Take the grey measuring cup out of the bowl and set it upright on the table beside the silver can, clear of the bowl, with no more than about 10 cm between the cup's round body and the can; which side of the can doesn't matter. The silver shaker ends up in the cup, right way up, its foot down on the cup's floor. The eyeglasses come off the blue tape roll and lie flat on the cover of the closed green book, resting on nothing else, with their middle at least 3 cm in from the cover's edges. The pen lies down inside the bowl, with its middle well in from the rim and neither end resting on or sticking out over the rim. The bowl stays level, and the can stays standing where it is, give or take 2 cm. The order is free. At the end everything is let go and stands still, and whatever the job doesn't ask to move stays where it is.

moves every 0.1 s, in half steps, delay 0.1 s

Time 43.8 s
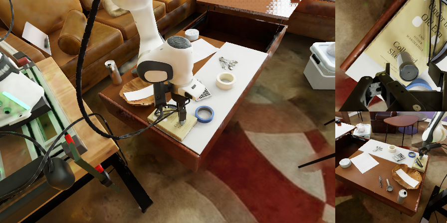C552 R498650365498600500492500600067e450487360

R514520499
R514520499
R510518500
R507514500
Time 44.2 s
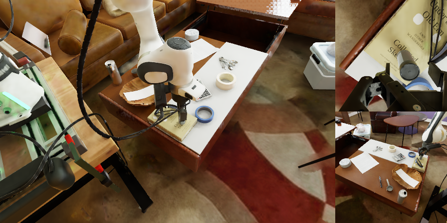C552 R500652365500600500492500600067e451488360

R506508501
R503502500
hold
R500494500
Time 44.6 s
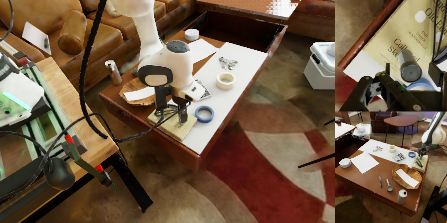C552 R500653365501600500492500600067e451490360

R498494501
R497496500
R497496500
R497496500
R497496500
R497496500
R497496500
R497496500
R497496500
R497496500
R497496500
R497496500
R497496500
R494498499
R494498499
R494498499
R497500500
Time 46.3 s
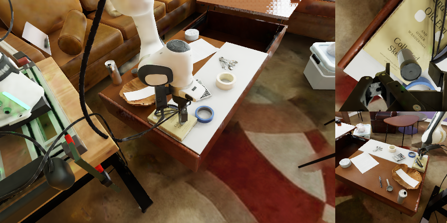C552 R500653365501600500492500600067e451490360

hold
hold
hold
R500500500500500503460
R500500500500500503460
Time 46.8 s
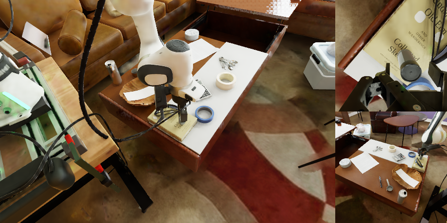C552 R500653365500600500492500600064e451489360

R501500502500500500460
R503500500500500500460
R503502500500500500460
R503502500500500500464
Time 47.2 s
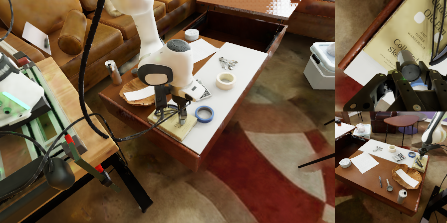C552 R500653365500600500492500600033e451489360

R503502500500500500467
R503502500500500500467
R503502500500500500467
hold
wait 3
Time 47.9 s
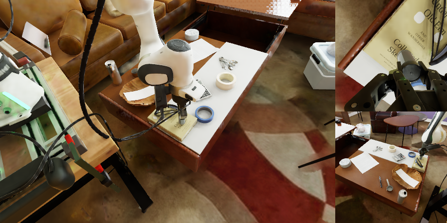C552 R500653365500600500492500600033e451489360

R497478500
R492452499
R478420521
R460392544
R444402566
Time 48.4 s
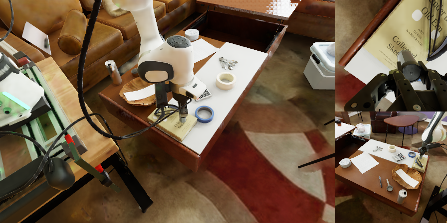C552 R500647367501600501492499600033e449484362

R432420579
R426444581
R439466552
R442482547
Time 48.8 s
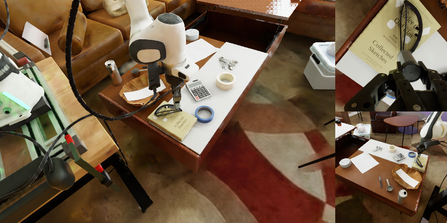C552 R491638382499600501491499600033e444475369

R447488546497506500490
R447492556498506497490
R459492545498504497490
R459490552499504496490
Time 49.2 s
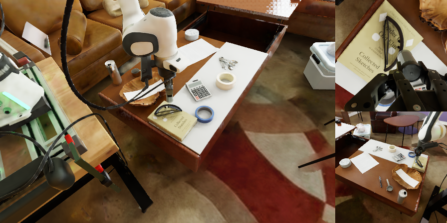C552 R485638390498600500492499600033e440474375

R456490555499504496490
R453492561498504494490
R461490548498504494490
R459492552500504493490
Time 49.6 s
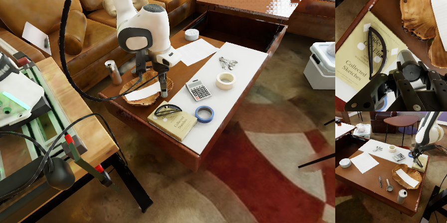C552 R478638401497600500493500600033e436474383

R458492555500504493490
R455492560499504496490
R464492546
R460494551
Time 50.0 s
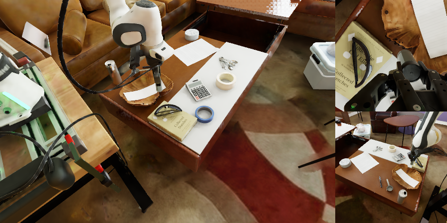C552 R472638409498600500493500600033e432474388

R460496554499504496490
R456496562499504496490
R466496549499504496490
R466498555
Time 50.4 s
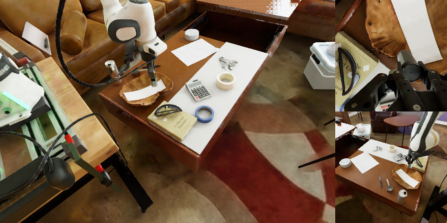C552 R464638420498600500494500600033e426474395

R468498558499504496490
R464500566499504496490
R473502552
R468504555
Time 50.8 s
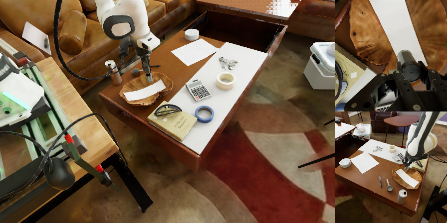C552 R458638428499600501495499600033e421474400

R466508559
R462510567
R474512553
R471514556
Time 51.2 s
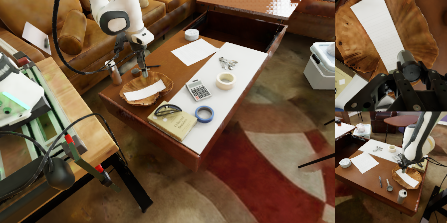C552 R452637438499600501495499600033e414474404

R471516558498504497490
R465516567498506497490
R476514555
R471516558
